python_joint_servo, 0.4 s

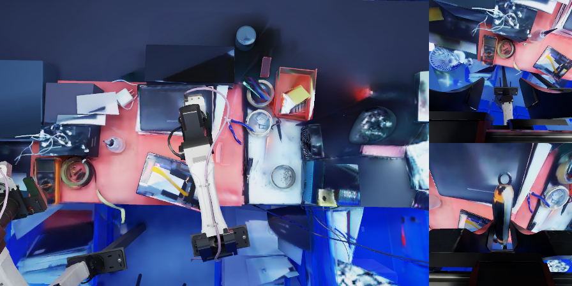R joints 2 100 92 -58 2 4, 386 -222 165, 41 -2 -91, -5 -100 0, 37. L joints 11 86 111 -87 5 9, 280 275 306, 47 1 -88, 2 -100 0, 87. Camera 269 -254 1273, 7 -1 -100, -18 -98 0
right.servo_j([0.028, 1.748, 1.608, -1.007, 0.033, 0.068])
right.gripper.move(0.037)
left.servo_j([0.194, 1.504, 1.935, -1.515, 0.086, 0.155])
left.gripper.move(0.087)

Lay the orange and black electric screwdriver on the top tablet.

right.servo_j([0.275, 2.130, 2.095, -1.141, 0.203, 0.420])
right.gripper.move(0.000)
